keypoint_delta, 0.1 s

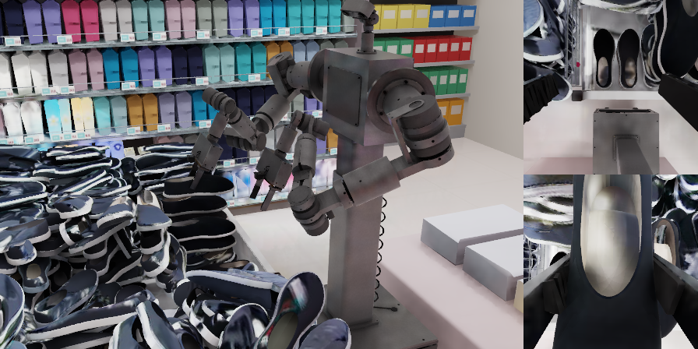R -246 671 1757, -44 89 -16, -34 0 94, 52. L -9 693 1643, -40 90 -14, -35 -1 94, 96. Camera 1068, 0 34 94, 100 0 0

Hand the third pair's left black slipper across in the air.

R500500500486499538514500462 L484563496502501496502503506
